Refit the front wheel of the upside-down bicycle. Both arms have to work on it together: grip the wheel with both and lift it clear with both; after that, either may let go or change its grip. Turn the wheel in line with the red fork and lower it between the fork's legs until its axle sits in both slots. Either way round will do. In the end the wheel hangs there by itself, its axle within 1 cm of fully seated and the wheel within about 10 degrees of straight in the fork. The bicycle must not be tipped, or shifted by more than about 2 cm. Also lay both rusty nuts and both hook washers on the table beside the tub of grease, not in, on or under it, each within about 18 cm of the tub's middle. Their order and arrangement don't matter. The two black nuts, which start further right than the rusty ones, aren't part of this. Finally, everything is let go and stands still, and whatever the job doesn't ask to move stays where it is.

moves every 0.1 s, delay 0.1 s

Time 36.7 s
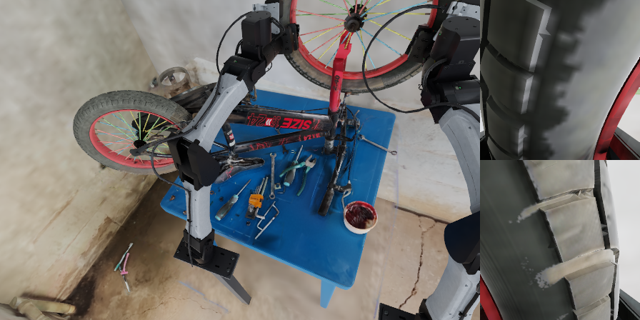C551 R599598404542505591590513458067 L514601442546513588588482457067

R495501512509496507490 L493464498514498503490
R496501512509496507490 L493464498514498503490
R496501512509496507490 L493464498514498503490
R496498510510496506490 L493461497515499502490
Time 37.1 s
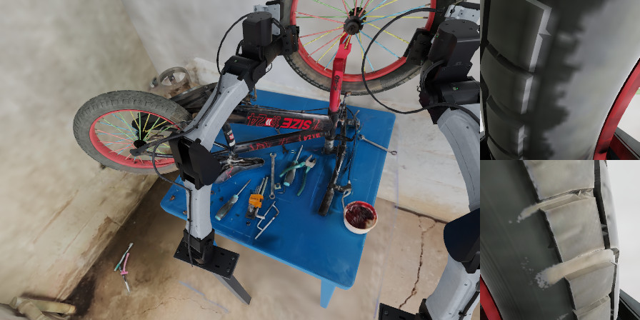C551 R599601405541507591590514458067 L514603443545516588589483457067

R495494509510496505490 L493459496515499502490
R495491508511496505490 L493457495516499501490
R495488508512496504490 L493455495517499500490
R495487507512496504490 L493454494517499500490
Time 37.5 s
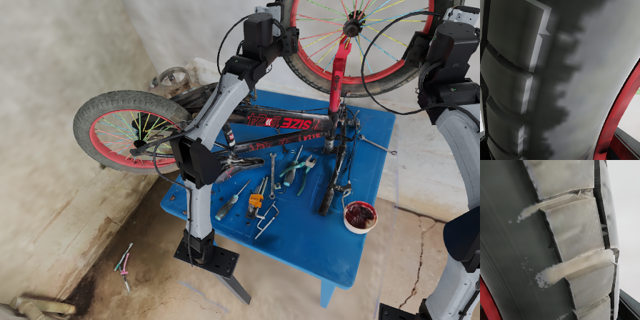C551 R599603406541508591589515458067 L515604444545517588589483457067

R495487507512496504490 L493454494517499500490
R495485506511497504490 L494455494516499500490
R496483505511497503490 L494455494516499500490
R496482504511497502490 L495457494515500499490
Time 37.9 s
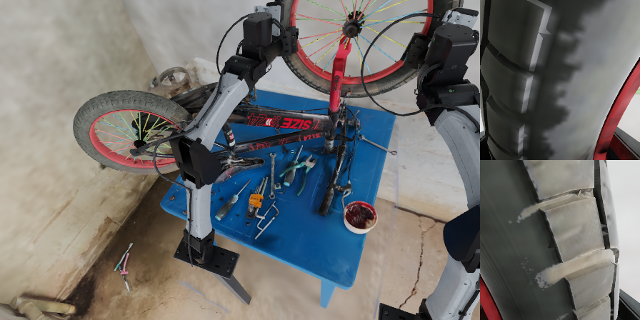C551 R599604407540508591589518459067 L514602444544515588590486458067

R497482503510498501490 L497463495513500498490
R498483502509499500490 L498470495511500498490
R498483502508499499490 L498475496509500497490
R498484502507499498490 L498479496507500497490
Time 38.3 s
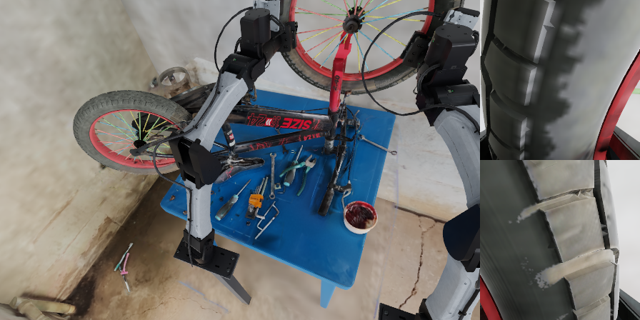C551 R598603407539506592589522460067 L513598444544510589590490457067

R499484501506499497490 L498483496505500497490
R499485501506499497490 L498487496503500498490
R499487501505499497490 L498490497502500498490
R499488501504499497490 L499493497
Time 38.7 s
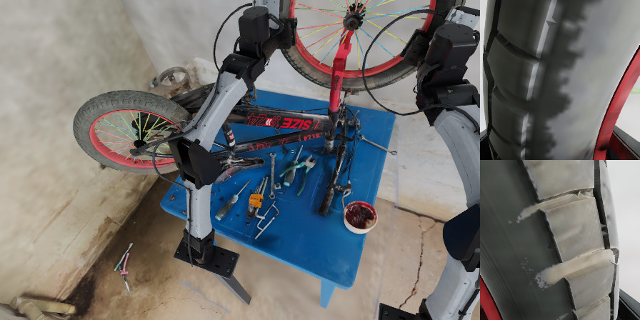C551 R598602407539504592589524461067 L513595443544506590590491457067

R499489500504500497490 L500494497
R499490500503500497490 L500496498
R500491500503500497490 L500497499
R500491500503500497490 L500497499
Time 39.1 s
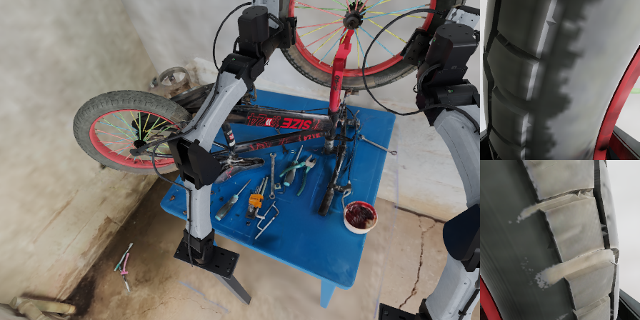C551 R598601407539503592589524461067 L513594443544505590590491457067

R500491500503500497490 L500497499
R499498501504499497490 L498502497501500498490
R498503502505499498490 L497506497502500497490
R497509503505498498490 L496510496503499497490
R498512502503499499490 L497512497502499498490
R500509499503500499490 L500510498502500497490
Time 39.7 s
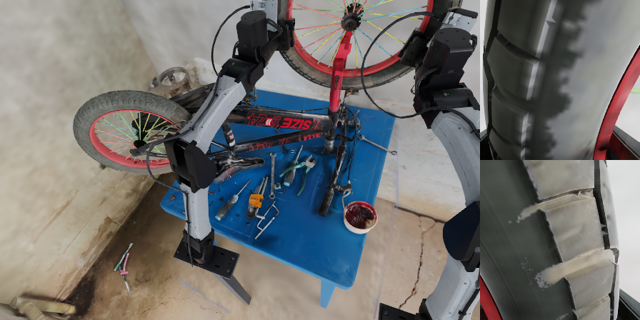C551 R597604409536501593590525465067 L511596443541503591591492459067

R501506496503501499490 L501508499501501497490
R502504495503502499490 L501506499501501497490
R503504494502502499490 L501507498501502497490
R503503493501502498490 L501506497500502497490
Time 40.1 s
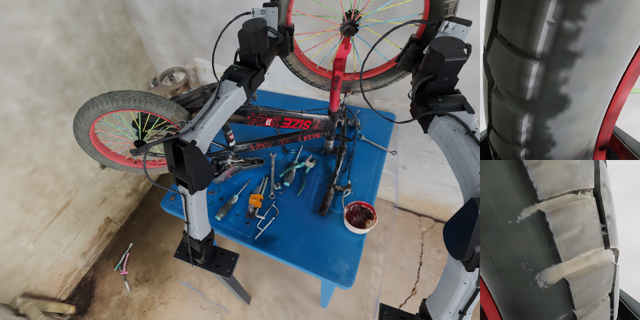C551 R597608410536500593590525466067 L511599443540502591591493460067

R502500492501502499490 L501504497500502497490
R503497491501503499490 L502501497500502497490
R503496491501503499490 L502499497500502497490
R503496491501503499490 L502499497500502497490
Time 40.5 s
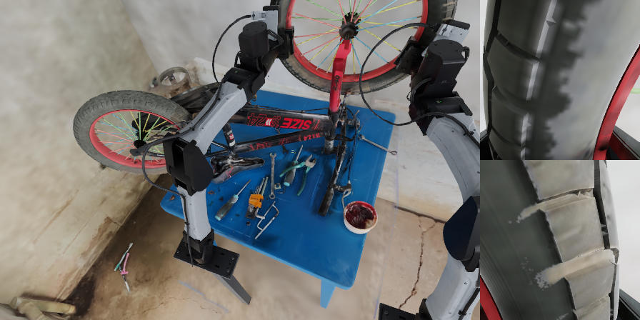C551 R597609411535499594591525466067 L511600443540501592591493460067

R503496491501503499490 L501500497500502497490
R503497491501503499490 L501500497500502497490
R503496491 L502500497499502498490
R503494492 L502497497500502497490
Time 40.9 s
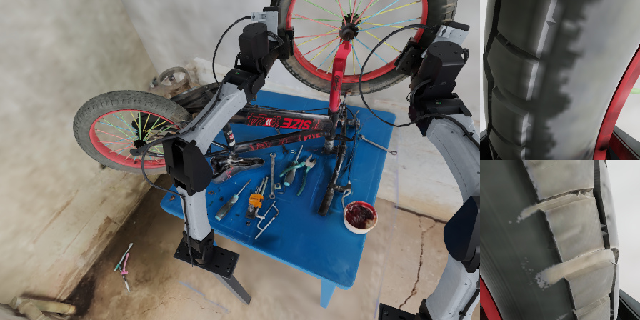C551 R597610410536499593590525465067 L511601443541502591591493460067

R502492494 L501496497500502497490
R502493496 L500496498
R502496498 L500498499
R502499500
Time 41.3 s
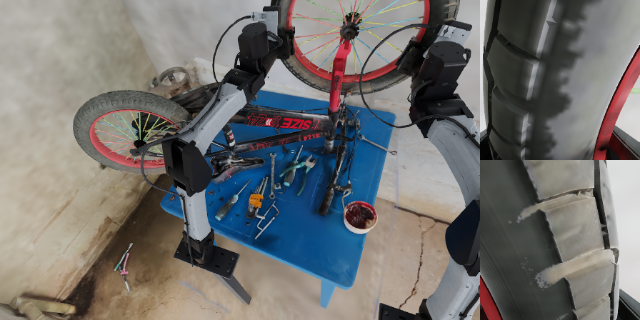C551 R597607408537498593590524465067 L511600442542500591591492458067

R502502501
R502502501 L501502501
R502502501 L501502501
R501505502 L500505501
R500508503499500501490 L500507501498500500490
R500516503 L501514501
R500520503 L500517500
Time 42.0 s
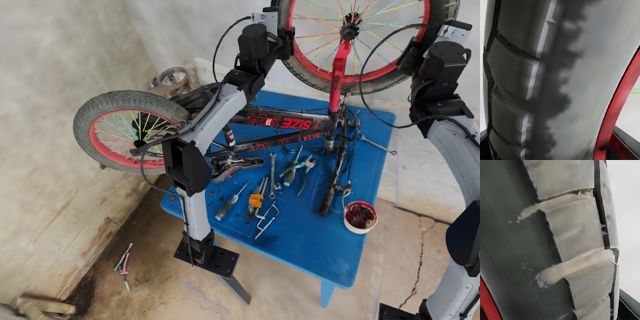C551 R597608408537499593590524464067 L511601442542501591590491458067

R500521503 L500518500
R500517502 L500514500
R500510501 L500505499
R499510501 L500506498
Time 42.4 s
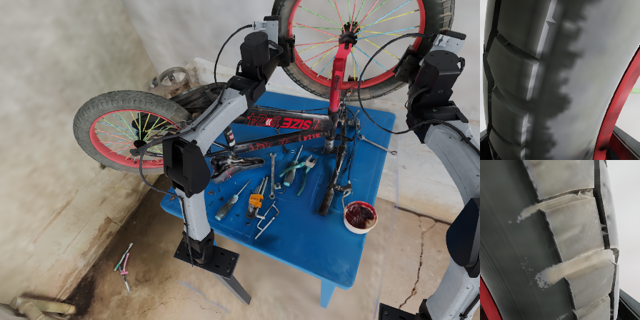C551 R597614408537499593590523464067 L511607442542501591590491458067

R499513502500499501490 L501508499
R499516503 L501511500
R499519504 L501513501
R498520505 L502514502
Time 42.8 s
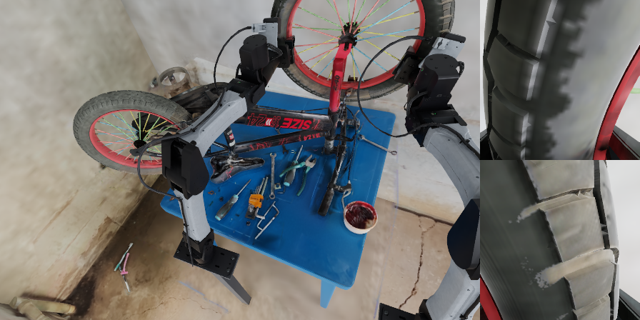C551 R597613408537497593590524464067 L511607442542499591590491458067

R498520505497498502490 L502514502
R499520506497498502490 L502515503497500501490
R499520506496498502490 L502515503497500501490
R499520506496498502490 L502515503496500502490
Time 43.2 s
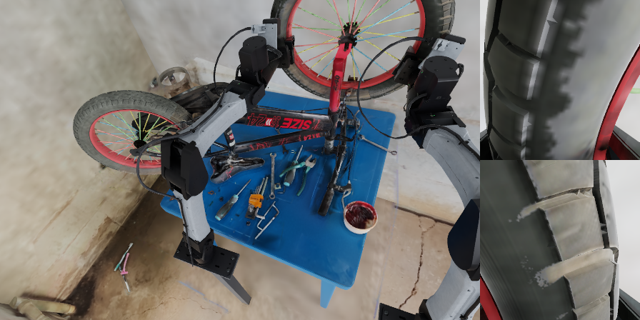C551 R597613407537495593590524465067 L511607441542498591590491458067

R499520506496498502490 L503515503496500502490
R499520506496498502490 L502515503496500502490
R499520506496498502490 L502514503496500502490
R499519506495498502490 L502514503496500502490
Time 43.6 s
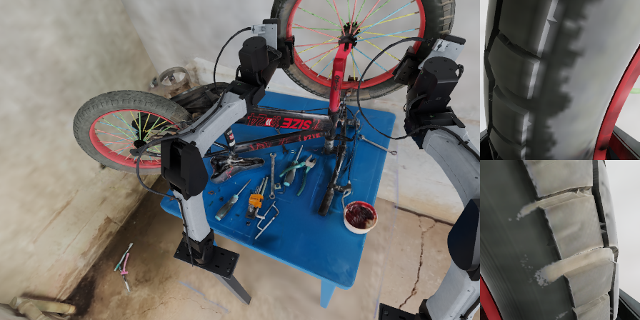C551 R597613407538494593590524465067 L511606441542497591590491458067

R499519506495498502490 L502514503496500502490
R498519506495498502490 L502514503496500502490
R498518506495498502490 L502514503496500502490
R498518506495498502490 L502514503496500502490
R499518506495498502490 L502514503496500502490
R499518506495498502490 L502513503496500502490
R499518505495499502490 L502513503496500502490
R499517505495499502490 L502513503496500502490
R499517505495499502490 L502513503497500502490
R499516505495499501490 L502513503497500502490
R499515505496499501490 L502513503496500501490
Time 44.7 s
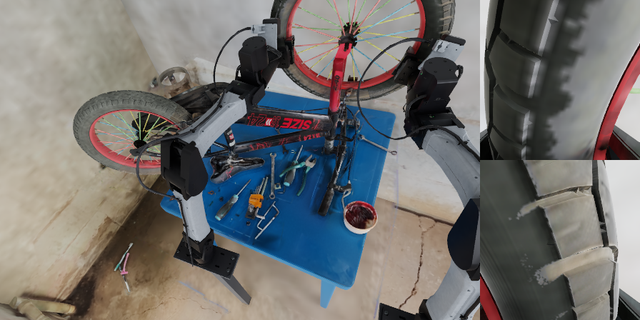C551 R597614407537495593590525465067 L511606441542497591590492458067

R499514504496499500490 L503513503496500501490
R499513504496499500490 L503514503496500501490
R499513503496499499490 L503514503496500501490
R499512503496499499490 L503513503496500501490
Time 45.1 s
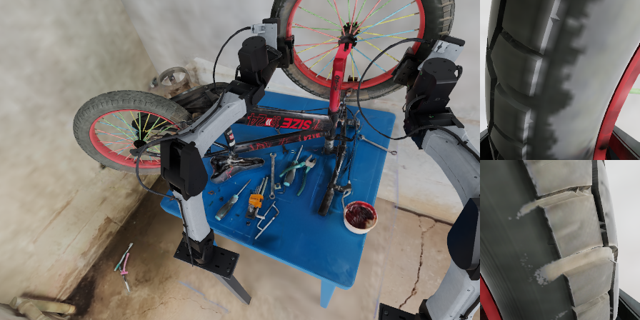C551 R597614408537495593590526465067 L510606441542497591590492458067

R497507504496499499490 L503513502496500501490
R494501504496499499490 L503513500496500501490
R494501504496499499490 L503513500496500501490
R494502504496500500490 L503512500497500501490
R494502504497500500532 L503511500498500501532
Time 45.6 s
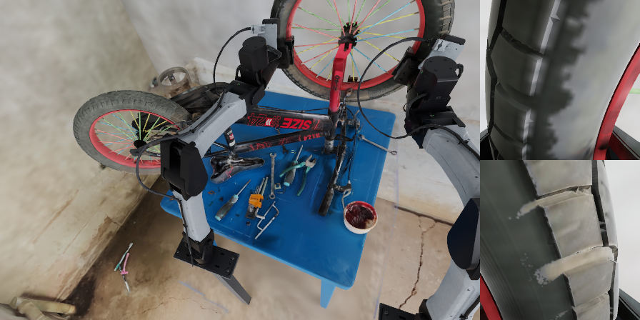C551 R597614408537496593590525465067 L510607441542498591590491458067

R494503504497500500532 L503510500498501502532
R495503503497500500527 L503510500498500502527
R502500498497505498500 L500507501500499504500
R506494495499507498500 L499506502500498504500
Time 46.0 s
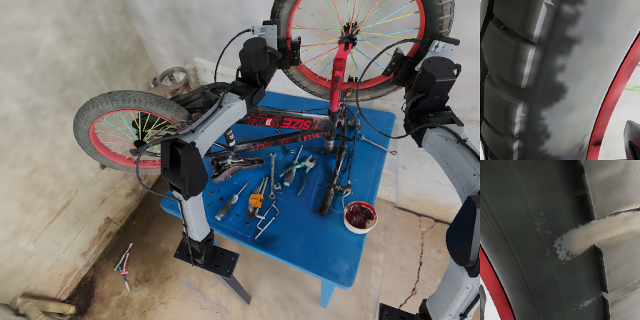C551 R594617410531499595592526471097 L512608441544499590589488456097

R507492495500507498500 L498505502500498504500
R506494495500507498500 L498503502501498504500
R504497491500506498500 L496502497501498503500
R502498487500505498500 L495502492
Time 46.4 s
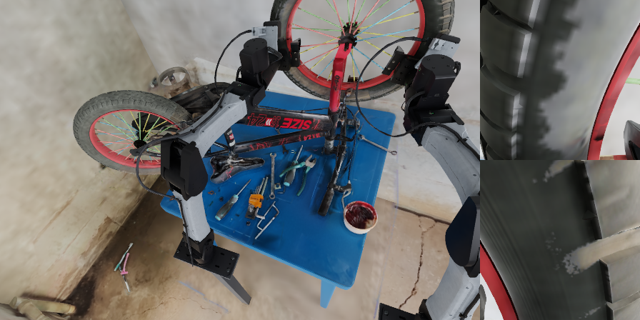C551 R595615410534499594591525467097 L511609441544500590589490457097

R496499474500503499500 L488501479
R491498460 L481497467
R489498458 L481489462
R489494459503501500500 L480485459502498497500
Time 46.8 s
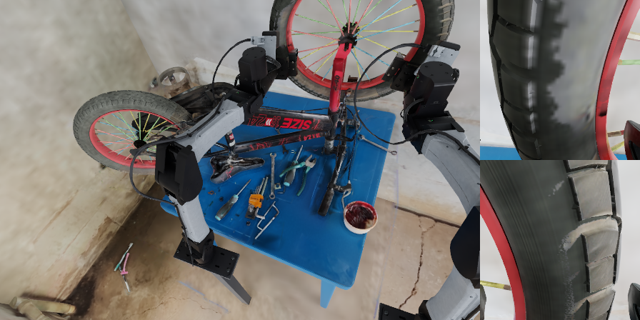C551 R592617401535501594591524466097 L508615435542505590590492458097

R492492459504502500500 L478487459501497496500
R492494457505502500500 L475495459499495495500
R495493466505502500500 L480494469500496495500
R496491469506502500500 L480501472497494494500
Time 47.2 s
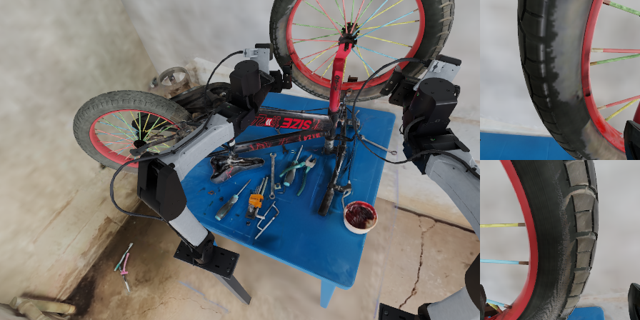C551 R588617390535501594591524466097 L502615422540505591591491460097

R498492470506502500500 L479509473495492494500
R497496467505502500500 L476518470492491494500
R498494473505501500500 L479511476494492494500
R500492482505501500500 L478512478494491494500
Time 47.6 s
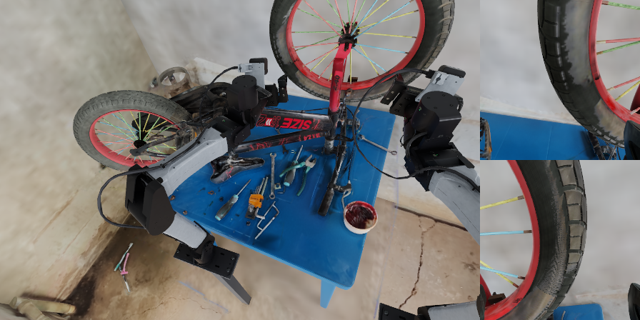C551 R586616382536498593591525466097 L496622414535511593593487467097

R501494490504501500500 L478517478493490493500
R501499494 L476526475490489494500
R501500494 L480519480492490494500
R501500494 L479519482492489494493
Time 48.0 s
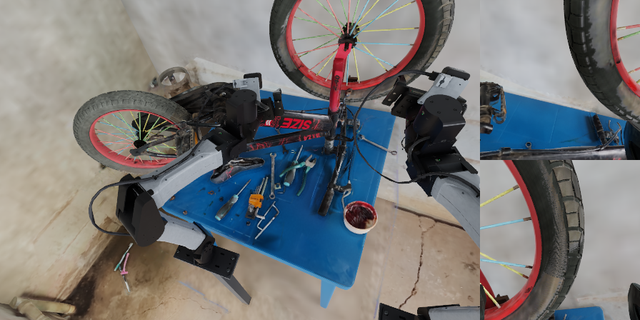C551 R586615381536496593590526466097 L491630408527519594595483476097

R502500494 L478523481491489494493
R501499495 L476531479489488494500
R501496496 L479523483491490495500
R501495498 L479524484491489495483
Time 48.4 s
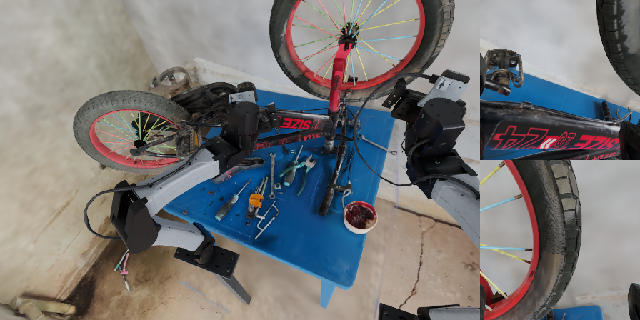C551 R586615380536496593590526466097 L486639403520528594597479486091

R500498499 L478527483491489495483
L477534480489488495491
L480526484492490495500
L479526486492489495480
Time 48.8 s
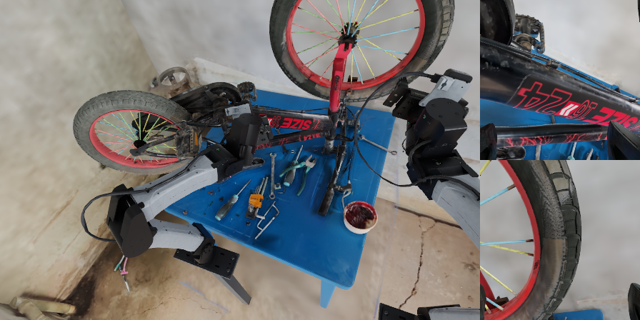C551 R586614380537494593590526466097 L481649398512537592597476497075

L478528486491488495480
L476534483489488496489
L480526486491490496500
L478527486491490497483
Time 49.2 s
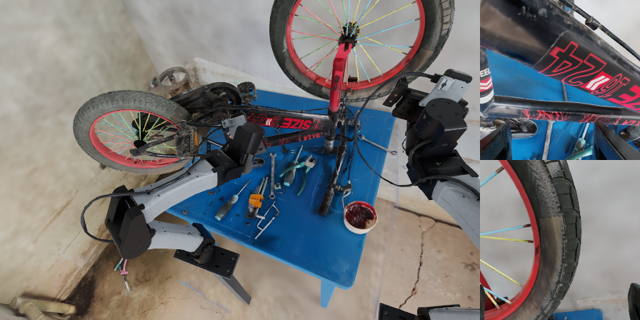C551 R586614380537495593590526466097 L476660394505547588596475508055

L477528486491489496483
L473534485490488497491
L478527487492490497500
L476527488492490497492
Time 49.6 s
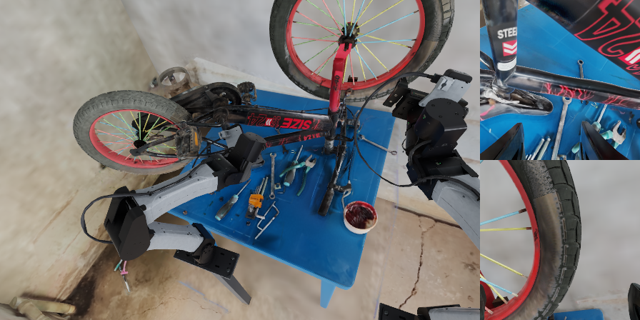C551 R586614380537495593590526466097 L471670390499556583595476518039

L474527489492489496492
L470533488490488496500
L477526489492491496500
L476526489492491496500
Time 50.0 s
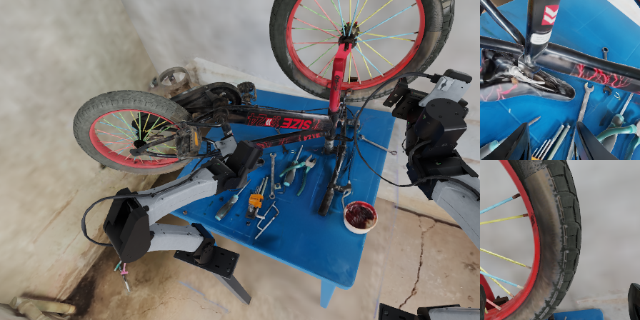C551 R586614380537495593590526466097 L463680387492563577593477529031

L474526489491491496500
L469530488490490496500
L476524489492492497500
L476523488492493496500
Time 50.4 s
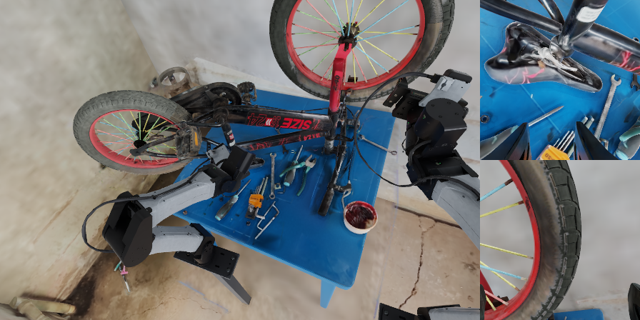C551 R586614380537495593590526466097 L455689384486570570589478539031

L474523489492493496500
L468527488491491496500
L477521491493494497500
L478519492493495496500
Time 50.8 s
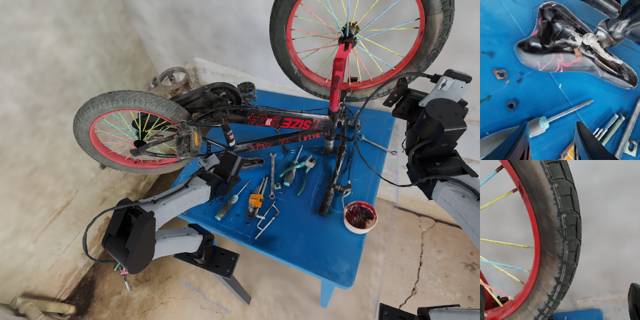C551 R586614380537495593590526466097 L445698380482577561585481550031

L475518493494495496500
L468522491493494496500
L477517493494497497500
L478516494494497496500
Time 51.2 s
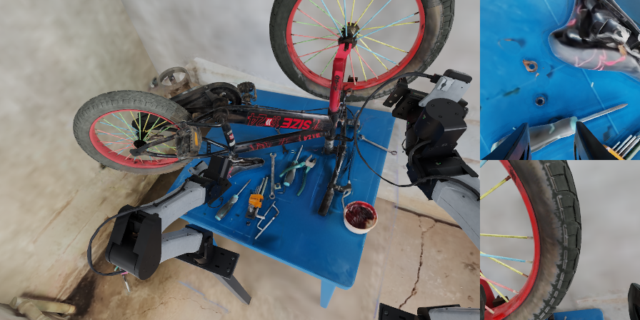C551 R586614380537495593590526466097 L435705377479583552579483559031

L476516495494497496500
L468520492493495496500
L477517493494498497500
L478517494494499496500
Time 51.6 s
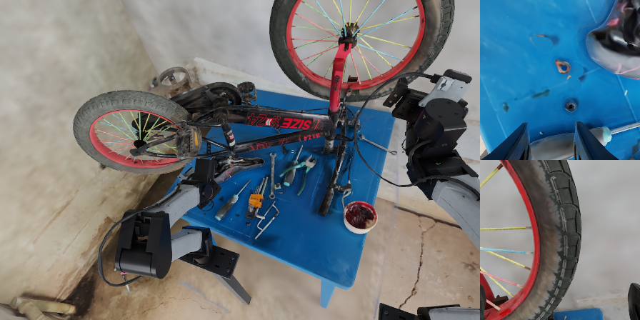C551 R586614380537495593590526466097 L425711374478587544573485566031

L476517496493499496500
L468520494492496496500
L477516496494499497500
L477515497494500496500
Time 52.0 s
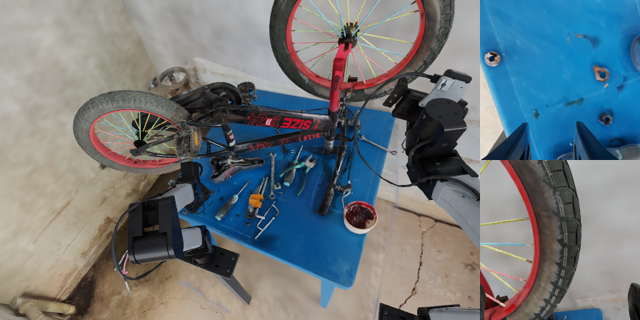C551 R586614380537495593590526466097 L416717372479592534568489573031

L475516498493499495500
L470518497492497495500
L475512503494498496500
L479507508497499497500
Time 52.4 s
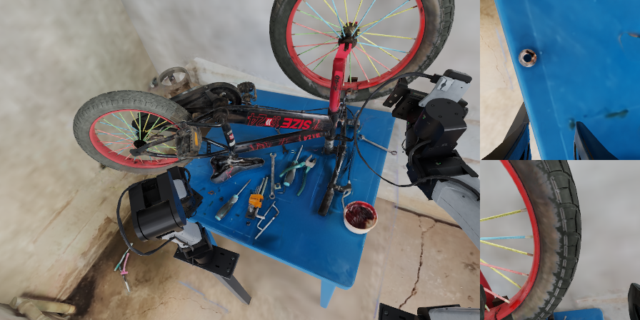C551 R586614380537495593590526466097 L408724368483596521563494577031

L482505509497499498500
L485506507496499498500
L487506505496499498500
L489504504497498498500
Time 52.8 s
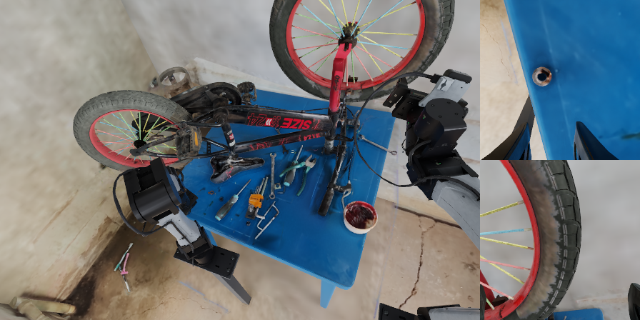C551 R586614380537495593590526466097 L403727369485598516562497578031

L490503502498498498500
L491503502498498499500
L491504502497498498500
L491504502497498498500
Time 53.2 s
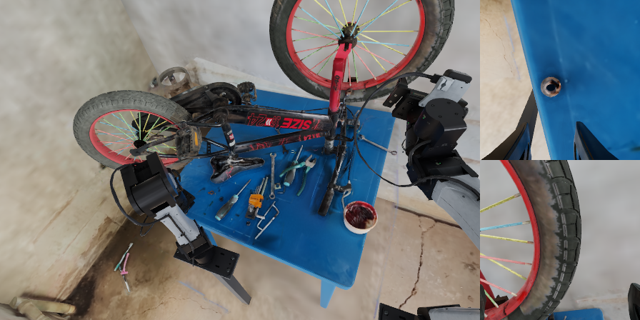C551 R586614380537495593590526466097 L401729369486598513561498579031

L492502502
L496500501
L498499501
L499499501
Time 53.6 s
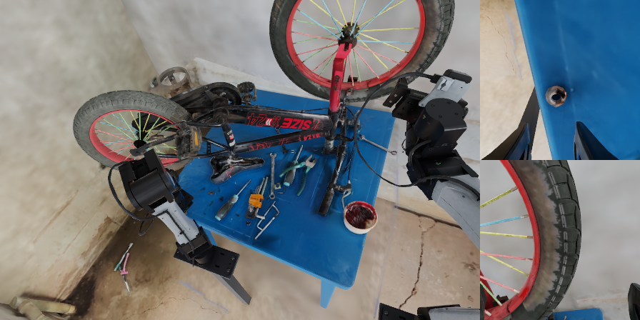C551 R586614380537495593590526466097 L399730369487598511560499580031

L499499501
L499499501
hold
hold
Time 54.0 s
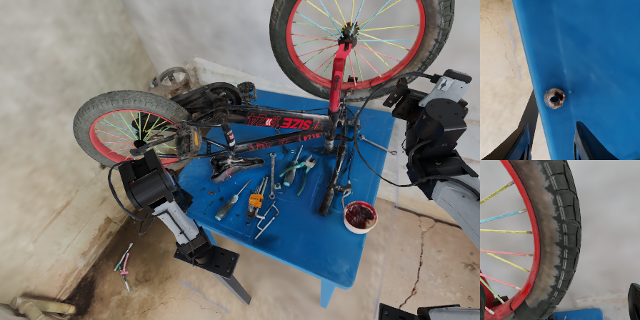C551 R586614380537495593590526466097 L399730370487598512560498580031

L500500498
L501500498
hold
hold
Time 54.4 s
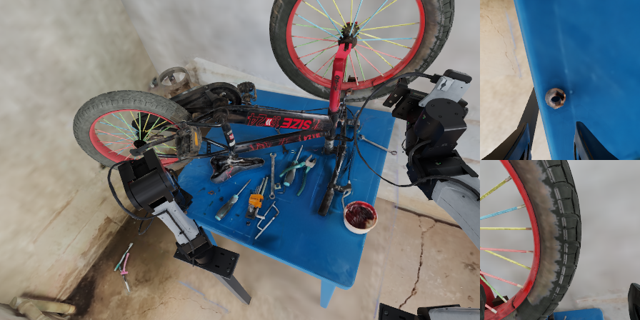C551 R586614380537495593590526466097 L399730369487599511560499580031

hold
hold
L497505503500500501500
L495510505
